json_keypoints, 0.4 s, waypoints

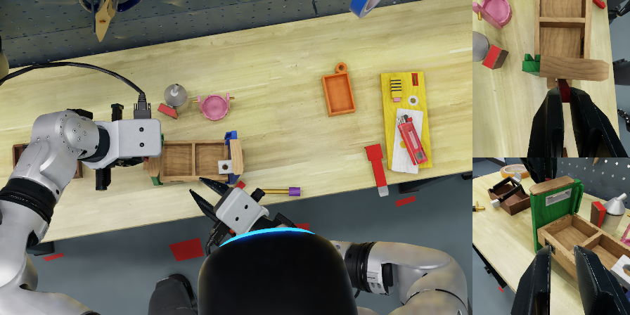R 219 72 88, 67 70 -26, 72 -69 0, 18. L 275 155 108, -3 -42 -91, -100 6 1, 8. Camera 103 32 1029, 17 -2 -99, -11 -99 0
{"right": {"points": [139.5, -12.1, 118.9, 205.5, 85.1, 88.0, 233.2, 58.7, 87.8]}, "left": {"points": [279.0, 205.7, 216.7, 261.4, 155.9, 108.1, 289.0, 154.3, 107.8]}}

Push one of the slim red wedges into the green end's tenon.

{"right": {"points": [139.7, -12.1, 119.0, 205.8, 85.0, 88.1, 233.3, 58.8, 87.9]}, "left": {"points": [279.8, 206.6, 217.3, 266.3, 158.0, 107.9, 286.3, 156.9, 107.8]}}
